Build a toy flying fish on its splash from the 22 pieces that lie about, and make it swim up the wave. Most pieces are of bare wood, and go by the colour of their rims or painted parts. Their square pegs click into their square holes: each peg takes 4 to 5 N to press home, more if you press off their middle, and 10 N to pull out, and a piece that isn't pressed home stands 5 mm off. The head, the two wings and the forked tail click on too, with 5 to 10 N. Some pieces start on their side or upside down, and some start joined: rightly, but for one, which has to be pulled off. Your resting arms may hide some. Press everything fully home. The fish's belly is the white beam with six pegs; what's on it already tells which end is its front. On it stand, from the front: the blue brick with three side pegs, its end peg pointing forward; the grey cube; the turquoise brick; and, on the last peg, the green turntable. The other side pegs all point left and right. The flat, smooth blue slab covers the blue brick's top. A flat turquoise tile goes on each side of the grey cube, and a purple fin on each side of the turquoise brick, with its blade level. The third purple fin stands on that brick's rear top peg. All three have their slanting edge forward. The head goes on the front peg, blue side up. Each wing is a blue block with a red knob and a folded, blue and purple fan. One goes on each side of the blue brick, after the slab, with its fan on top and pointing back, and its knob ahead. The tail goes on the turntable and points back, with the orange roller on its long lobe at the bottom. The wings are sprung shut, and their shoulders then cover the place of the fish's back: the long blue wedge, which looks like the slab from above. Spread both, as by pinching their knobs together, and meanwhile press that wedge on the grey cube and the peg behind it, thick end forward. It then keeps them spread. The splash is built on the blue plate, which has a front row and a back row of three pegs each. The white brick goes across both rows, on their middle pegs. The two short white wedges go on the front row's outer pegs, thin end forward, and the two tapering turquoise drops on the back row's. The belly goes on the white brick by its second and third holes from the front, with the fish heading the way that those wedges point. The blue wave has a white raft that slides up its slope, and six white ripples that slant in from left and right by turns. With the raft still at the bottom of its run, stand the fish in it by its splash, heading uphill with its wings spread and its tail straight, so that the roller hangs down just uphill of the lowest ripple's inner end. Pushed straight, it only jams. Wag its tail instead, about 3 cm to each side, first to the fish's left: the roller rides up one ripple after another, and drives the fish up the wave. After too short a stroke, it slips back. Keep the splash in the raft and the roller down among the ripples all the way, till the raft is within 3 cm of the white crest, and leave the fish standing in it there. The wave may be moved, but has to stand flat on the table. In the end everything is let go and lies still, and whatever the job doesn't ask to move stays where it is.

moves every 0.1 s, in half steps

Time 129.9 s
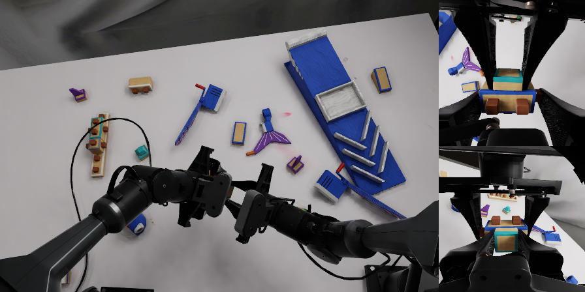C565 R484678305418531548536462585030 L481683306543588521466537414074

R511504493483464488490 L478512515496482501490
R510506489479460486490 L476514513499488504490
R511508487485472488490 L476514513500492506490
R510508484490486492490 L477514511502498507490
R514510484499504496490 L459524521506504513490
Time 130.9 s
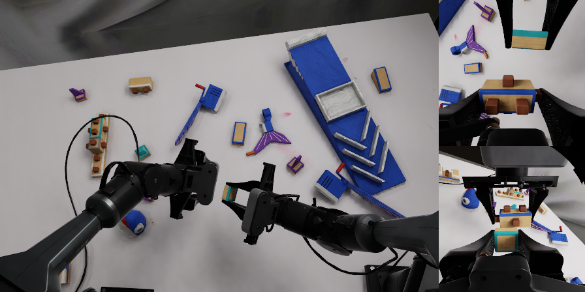C565 R486678303417535544531463588030 L473684313537589527475538411074

R503498503504508501490 L507512486496504501490
L511510481494506500490
R500504500 L514508479494506500490
L514508479494508500490
R498502499 L514506479494508500490
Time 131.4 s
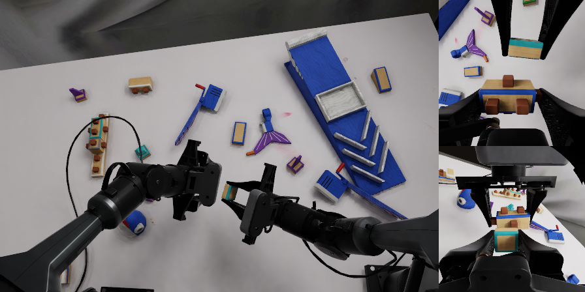C565 R486678303418534546533463587030 L475684312539588526475538411074

R496498501 L516504480494508500490
R496498501 L513504481496508501490
R496498499498492499490 L508506484495506502490
R498500499494486498490 L503508486497506503490
R501502498494488498490 L500508487497504503490
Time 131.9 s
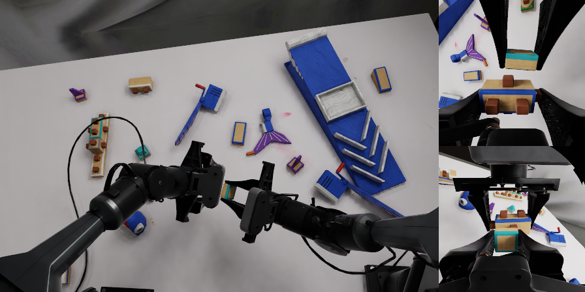C565 R485678304416534543530463588030 L477684310541588525474538411074

R501502496494492498490 L500508489497504503490
L500508489497504503490
L500508489497504503490
R500496500 L500508489497504503490
R502494501 L500508489497504503490
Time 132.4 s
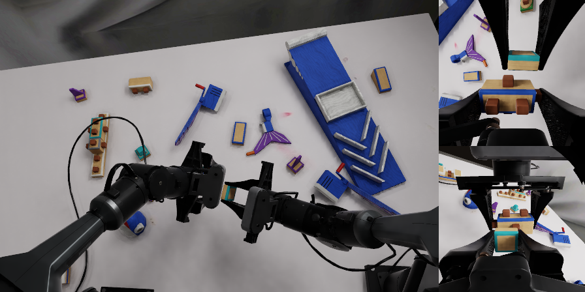C565 R485679303416536540528465589030 L478684310541588525474537411074

R502494501 L497508490
R502496501 L496506492
L496506492
R500496500 L498506495
R500496500 L498506495
L498506495
R500496500 L498506495
L497506497
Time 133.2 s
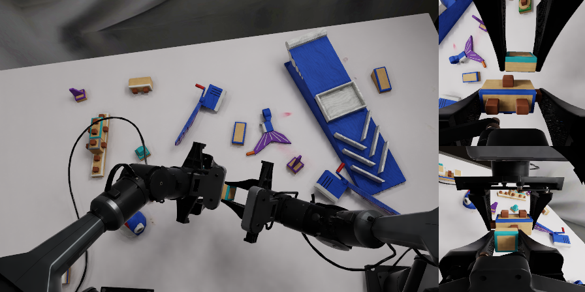C565 R485679303416536540528465589030 L478684310541588524473537411074

L497504497
L497504497
L497504497
L497504497
L497504497
L499504497
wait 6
R502500501 L489512496494496506490
R503500499 L481520493490492511490
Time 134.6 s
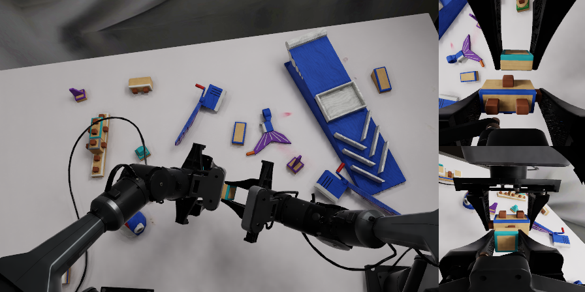C565 R485678303416536540528465589030 L477684309540589523473536411074

R519494519501508498490 L468534489484486520490
R533492539501516498490 L460546486481480525490
R548490557501522498490 L460544488481480525490
R555490566501524498490 L462540489481482523490
R558490569501526498490 L466538488482484521490
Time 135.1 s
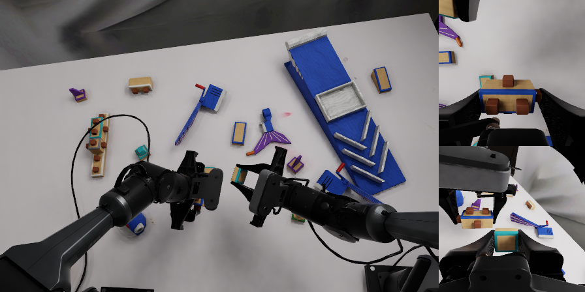C565 R493675313421535551538464585030 L469692306522596515479520404074

R543496547501518498490 L477526492488488515490
R539494546501518498490 L479524495488488515490
R545490554501520498490 L476526496488488517490
R553486565503524499490 L473530493485486518490
R538490547503518499490 L480522495489488513490
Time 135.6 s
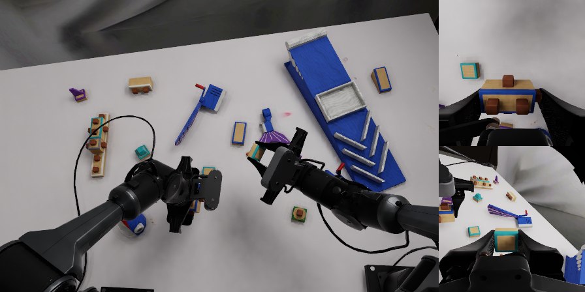C565 R502673325430535562551463578030 L464698304509599508485509402074

R535490544501518498490 L482522498491488514490
R537492545501518498490 L482522498491490514490
R540490550501518498490 L482524498491490514490
R536492542503516499490 L484520498492492512490
R529492533502514501490 L485516499492492510490
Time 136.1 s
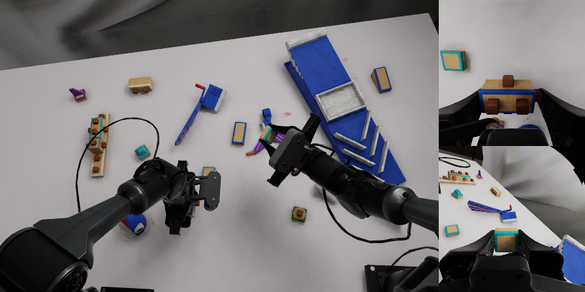C565 R509671333437535570559462572030 L460702302500600502491502400074

R520496522500510500490 L491510501495494507490
R516496521500508500490 L495512502497496503490
R515498518501508498490 L497512503
R515498518501506498490 L499512504
R514498515501506498490 L498514506
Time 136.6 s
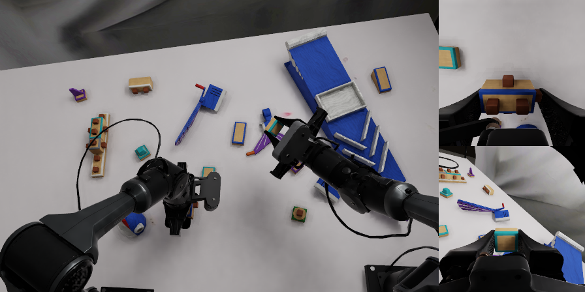C565 R512670337441535573562462568030 L459704302498600500493499400074

R514498515500506500490 L498516506
R512498515500506500490 L497516503
R510500514 L497514503
R507502509 L497510503
R505504504 L497508503
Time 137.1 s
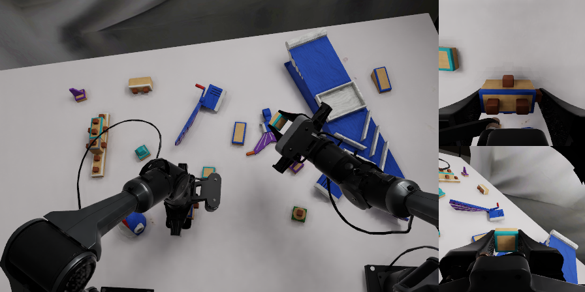C565 R514669340443534575564462566030 L459706302498600500493499400074

R502506501 L497506503
R500506500 L497506503
R500506500 L499506504
R500506500 L499506502
R500504500 L499506504
R500504500 L497504503
R500504500 L497504503
R500504500 L497504503
L499504504
L499504504
L499504502
L497510501
L497516503
L497520503
L497520503
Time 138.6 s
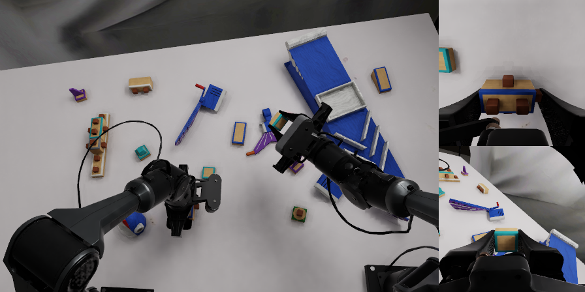C565 R514669340443534575564462566030 L459708302498600499493499400074

L497520503
L495520502500498500490
L495516502
L497514503
L497510503
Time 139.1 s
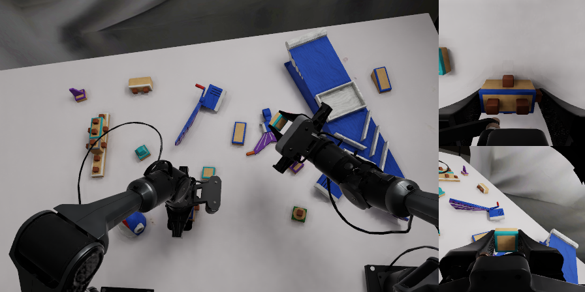C565 R514669340443535575564462566030 L459710302498600499493499400074

L497506503
L497506503
L497506501
L497506501
L497506501
L497506503
L497506503
L497506501
L497506501
L497506501
L497506501
L497506501
L497504501500498500517
L497504503500498500517
L497506501500498500514
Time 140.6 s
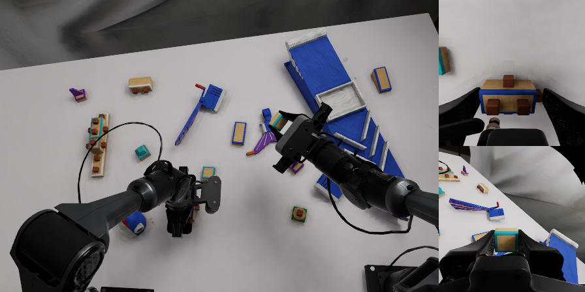C565 R514669340443535575564462566030 L459711302498600500493499400089

hold
hold
hold
hold
R512516491494504494490 L500484500
R524532485488506487490 L500468500
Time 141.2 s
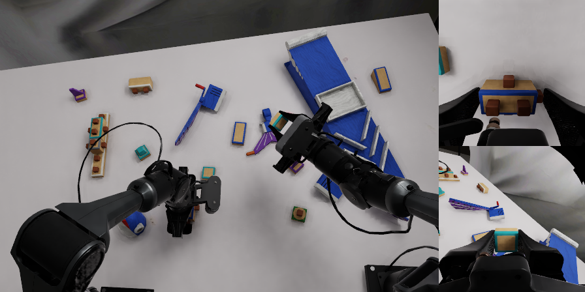C565 R515670340444536575565462566030 L459711302498600499494499400090

R542552472479508480490 L501458503
R554562460473508476490 L502450505
R551556458474508478490 L502454505
R554552455474508478490 L503456503
R558552450473508476490 L503454503
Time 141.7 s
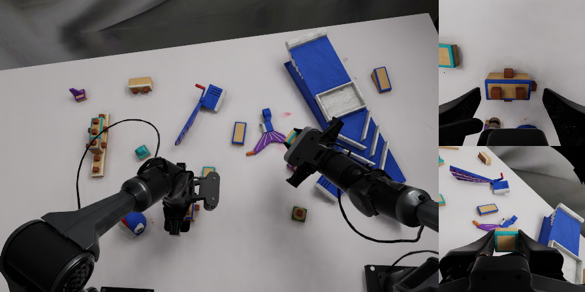C565 R524681333455555570563464569030 L459704302498600499494499400090

R555546452474508478490 L503456503
R543540449474504483490 L503468503
R533534448476500485490 L501478503
R526532443475498487490 L501486503
R525532441473498486490 L503486503
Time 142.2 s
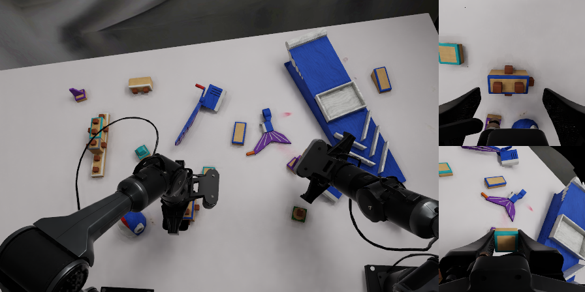C565 R531688324463571560560469574030 L458701302497600499494499400090

R541534438470498483490 L503486503
R533524454480502484490 L503486503
R544526452478506478490 L502486505
R539520461484508479490 L503486503
R546526448477506475490 L503490503
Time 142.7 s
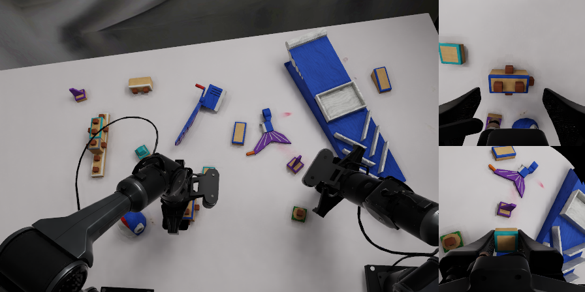C565 R538692316471582550558474577030 L459700302498600499494499400090

R548528436471504475490 L501492503
R536524440473500480490 L501492503
R536524434469500481490 L501492503
R540524429465500479490 L501492503
R531518441472500484490 L501492503
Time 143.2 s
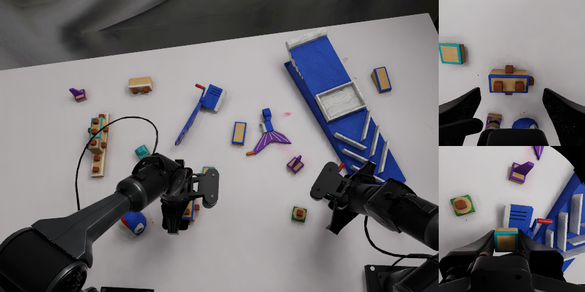C565 R546698304486593533557480580030 L459700302498600499494499400090

R531514441469500485490 L501494503
R531512443469502485490 L501496503
R527510448473500486490
R525510454472502488490
R523510459474502489490
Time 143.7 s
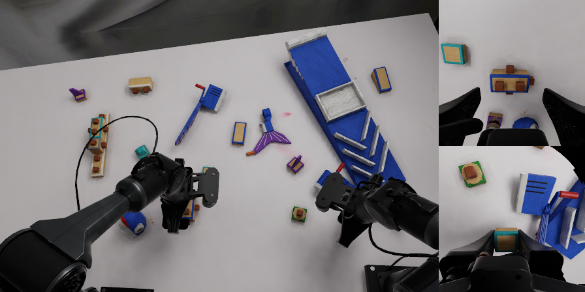C565 R552701294496599514556491582030 L459700302498600500494499400090

R520510460476502489490
R516510465478502490490
R515508469482502491490
R511506476485500495490
R509508482489500496490
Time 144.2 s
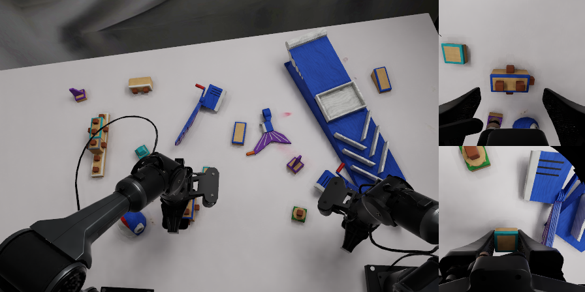C565 R555702290500600505557496582030 L459699302498600500494500400090

R505512485491500497490
R505516487492500497490
R505518487492500497490
R505514487494500498490
R504510489
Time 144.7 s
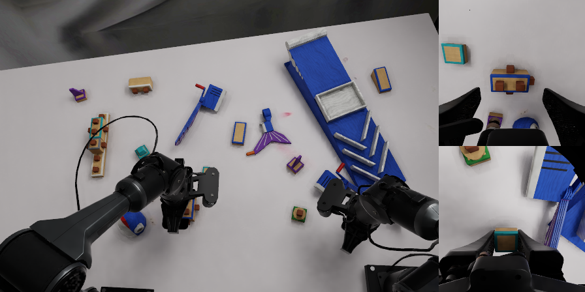C565 R555704289502600502557497582030 L459699302498600500494500400090

R504506489
R504506489
R505506487
R504506489
R504506489
R504506489
R504504489
R504504489
R503504491
R503504491
R503504491
R503504491
R503504491
R503502492
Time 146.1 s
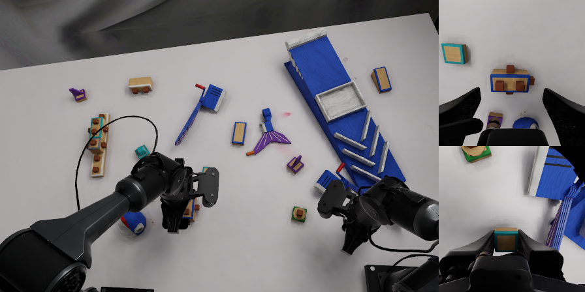C565 R556705288502600501557498582030 L459699302498600500494500400090

R502500494
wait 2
R501508496
R503514499499498502490
R502518501
R499518502501498504490
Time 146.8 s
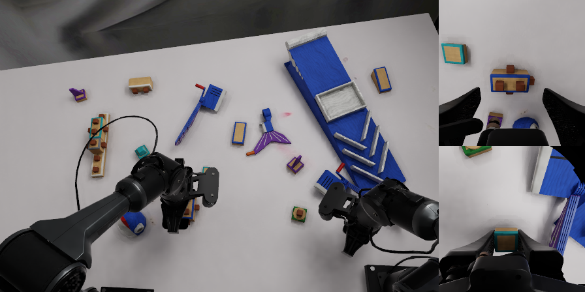C565 R556707287502600500557499582030 L459699302498600500494500400090

R499514504
R499512504
R499514504501498504490
R499512502
R499510502
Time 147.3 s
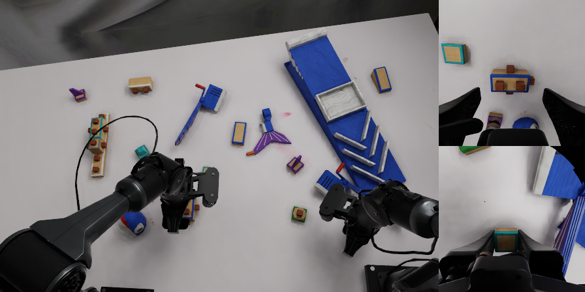C565 R556710287500600499557501582030 L459699302498600500494500400090

R499506502
R499504502
hold
hold
hold
R499500502500500500518
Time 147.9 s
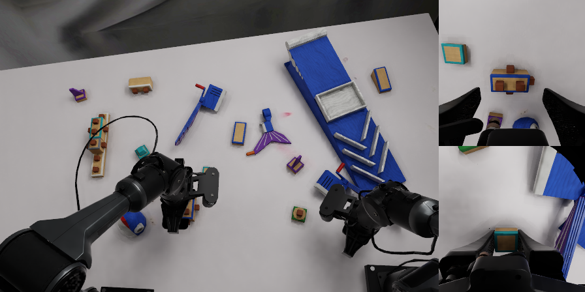C565 R556710287499600500556501583030 L459699302498600500494500400090

R499500502500500500518
R499500502500500500515
hold
hold
hold
hold
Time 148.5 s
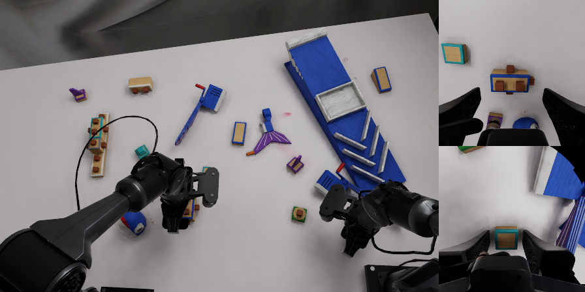C565 R557711287499600499556501583047 L459699302498600500494500400090

R499486502 L501492498500492500486
R499474502 L501484498501482498486
R499464504 L502478501501468498492
R499460502 L502476501501458498500
R500470500 L503478499500450500500
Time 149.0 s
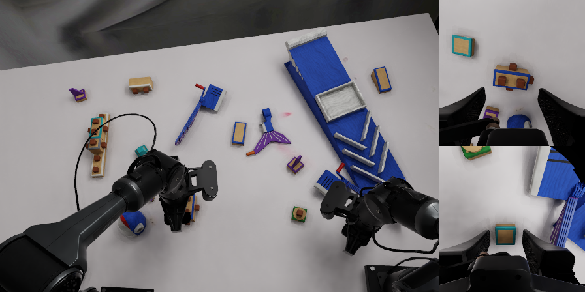C565 R556706288499600500556501583047 L459696303498600500510501401076

R500482500 L503482499498448499500
R500490500 L503486499499446497500
R499492502 L503490499499448497500
R499492502 L504494499501448498500
R497492501 L504496499501448498500
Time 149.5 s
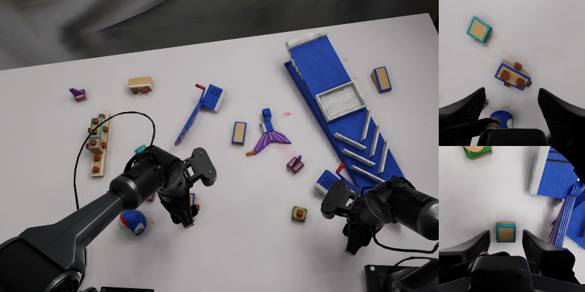C565 R556706288499600500556501583047 L459694303498600500541501409076

R497492501 L504498499501446498500
R497492501 L504500499499448497500
R497492501 L504500499499448497500
R497492501 L504502499499448497500
R499492502 L504504501499446497500
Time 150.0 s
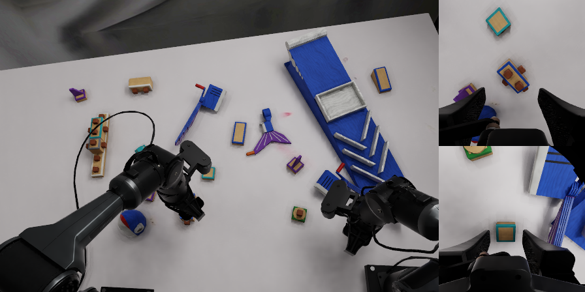C565 R556705288499600500556501583047 L459693303498600500573501431076

R499496502 L504506501501446498500
L506508502501446498500
L506512502501448498500
L506518502499448497500
L506524502499448497500
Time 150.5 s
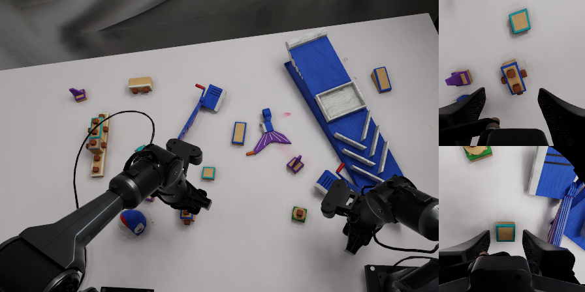C565 R556705288499600500556501583047 L459693303499600501592501461076

L504528501499454497500
L503530499498460499500
L503530499498464499500
L503526499498474499500
L503526499498476499500
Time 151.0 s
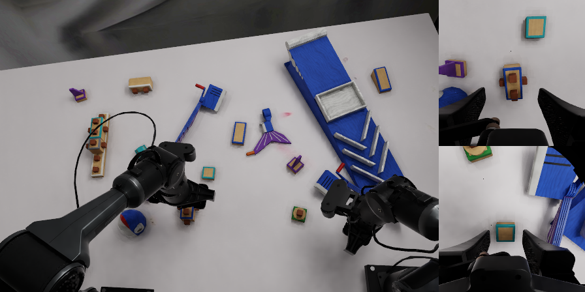C565 R556705288499600500556500583047 L460697304499600501599501484076

L501528498498478499500
L501524496498482499500
L501518496498490499500
L501514496498494499500
L501514496
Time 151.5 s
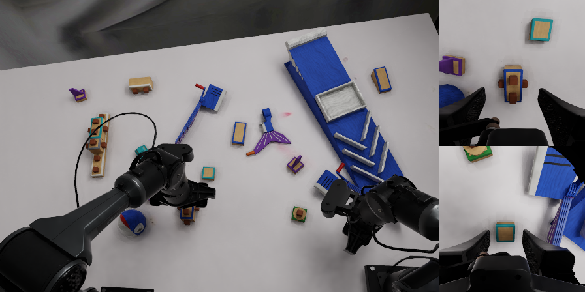C565 R556705288499600500556500583047 L460698304499600501600501492076

L501514496
L501512496
L499512496
L499512496
L501514496
L501514496
L501512496
L501512496
L501512496
L502522494
L505532491496496501500
L505542493
L504544495
L501536496
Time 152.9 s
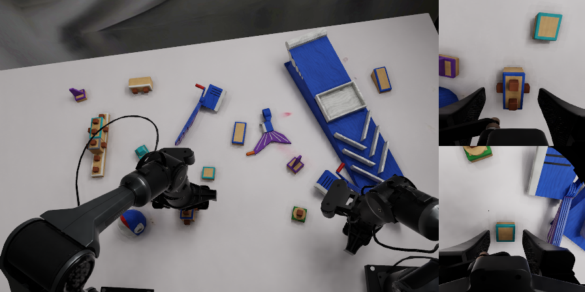C565 R556705288499600500556500583047 L460703304499600500600501494076

L501530496
L501528496
L501528496
L501522496
L501520496
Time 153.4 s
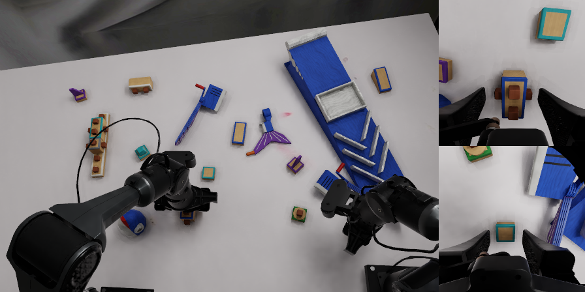C565 R556705288499600500556500583047 L460708304499600500600501494076

L501522496
L501520496
L501518496
L501516496
L502514494
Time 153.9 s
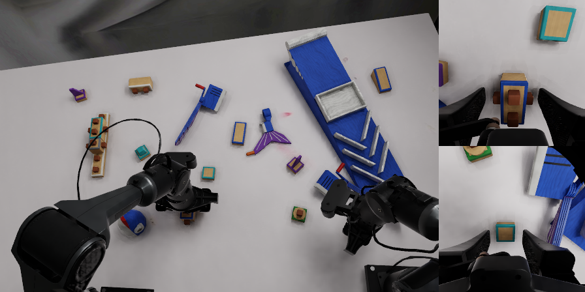C565 R556705288499600500556500583047 L460710304499600500600501494076

L500512494
L500510494
L500508494
L502508494
L502508494
L501508496
L501508496
L502508494
L502508494
L501508496
L501508496
L501506496
L501506496498500499460
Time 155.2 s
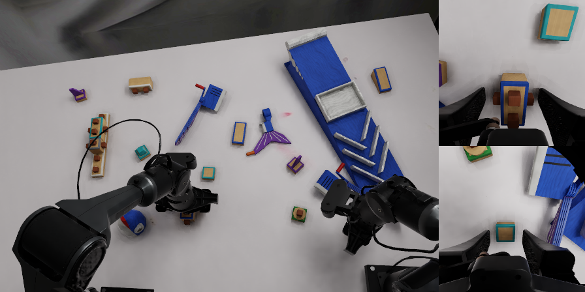C565 R556705288499600500556500583047 L460710304499600500600501494069

L502508494498500499460
L501508496498500499460
L499506496498500499460
L499506496500500500460
L501506496499502502460
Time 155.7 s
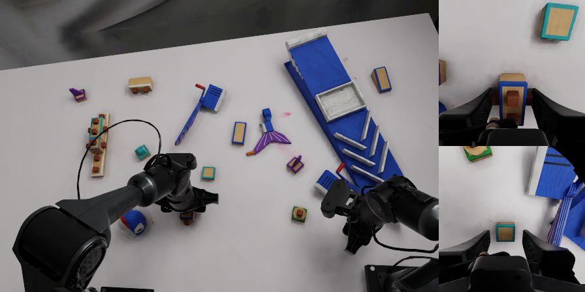C565 R556705288499600500556500583047 L460710304500600500600500495053

L501492496
L499476496
L501464498
L502452501
L490450518
L477452534501498498490
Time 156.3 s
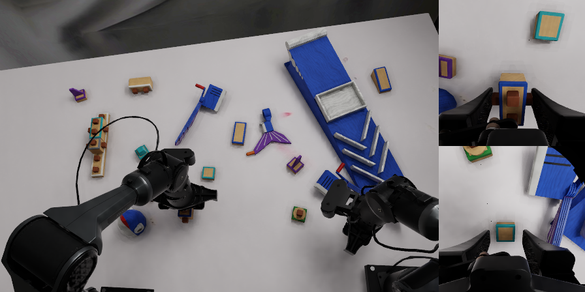C565 R556705288499600500556500583047 L460703304500600499600500495053

L461456550
L450458559502500501490
L447458560502500501490
L462470542
L455478537
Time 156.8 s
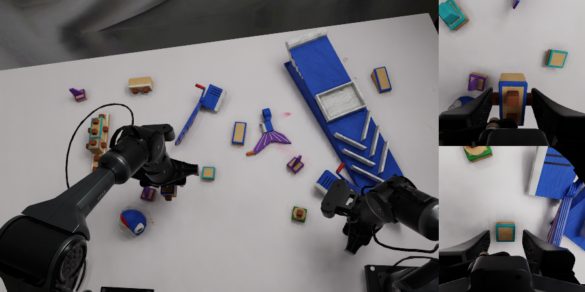C565 R556705288499600500556500583047 L451696315501600500600499499053

L444484540499500502490
L435484547
L451490536
L448490533499502504490
L437492533
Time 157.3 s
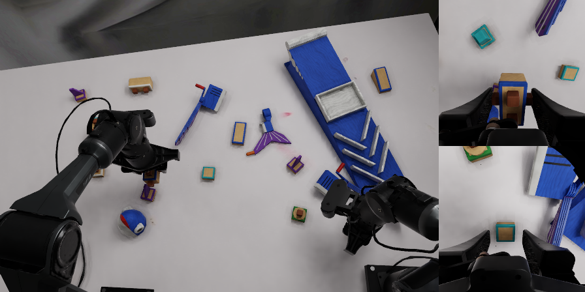C565 R556705288499600500556500583047 L441692323501600501600499500053

L427490538497500501490
L443494529
L441494524
L434496524499502502490
L423494526499502502490
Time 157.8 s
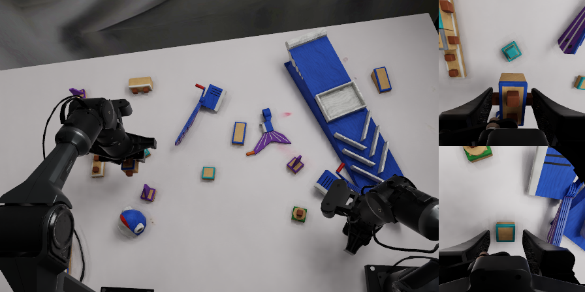C565 R556705288499600500556500583047 L428690330501600501600499502053

L440496519
L440500515497500503490
L431502514
L419504514
L437504510499500502490
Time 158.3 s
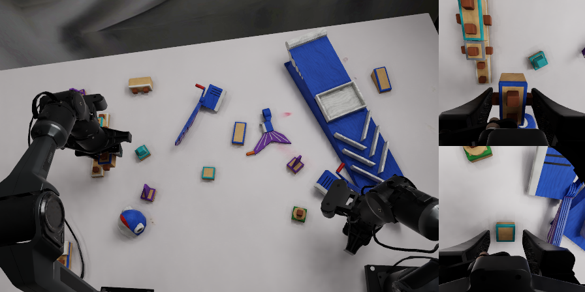C565 R556705288499600500556500583047 L412690334500600501600500504053

L443508505
L448514503
L449516506
L454514505
L460512505499500502490
